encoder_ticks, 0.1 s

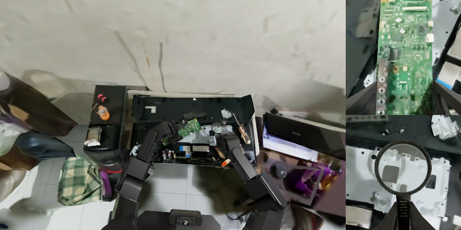R joints -38 30 45 -84 -43 -19 63, 552 -200 69, 52 13 -85, 25 -97 1, 16. L joints 40 -7 -24 66 24 -40 -70, 557 40 74, 33 -41 -85, -86 -51 -8, 71. Camera 54 39 1254, 46 3 -89, 7 -100 1
1615,2387,2558,1095,1554,1829,2767,16,2506,1973,1774,2797,2318,1588,1257,71

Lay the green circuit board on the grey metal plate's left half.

1625,2378,2541,1115,1572,1749,2771,0,2552,1998,1745,2705,2322,1529,1295,30
